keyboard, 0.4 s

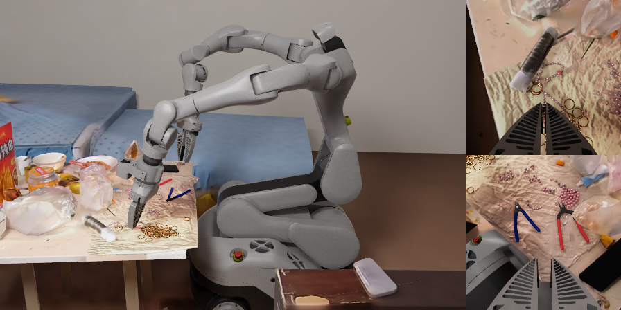R -193 703 1891, -14 98 -16, -74 1 68, 25. L -319 763 1450, -32 94 11, 33 0 94, 5. Base. Camera 809, 0 34 94, 100 0 0

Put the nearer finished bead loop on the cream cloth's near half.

L> r12 s2 x3
